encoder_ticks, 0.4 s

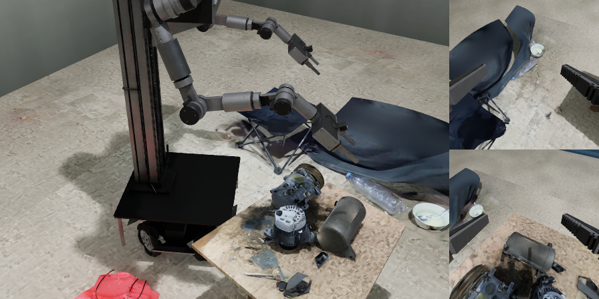R joints 114 -78 -85 -78 16 54 -8, 663 -393 361, 75 0 -66, -1 -100 -1, 92. L joints -78 -88 103 -100 17 43 -20, 586 399 285, 73 2 -68, 1 -100 -3, 92. Torso joints 666. Base. Camera 398 -1768 1281, -9 82 -56, 99 11 0
3340,1159,1078,1166,2229,2659,1958,92,1159,1043,3222,909,2242,2539,1819,92,666,0,0,2048

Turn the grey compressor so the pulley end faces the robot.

3340,1159,1079,1166,2229,2659,1958,92,1159,1043,3222,909,2242,2539,1819,92,666,20,-2,2065
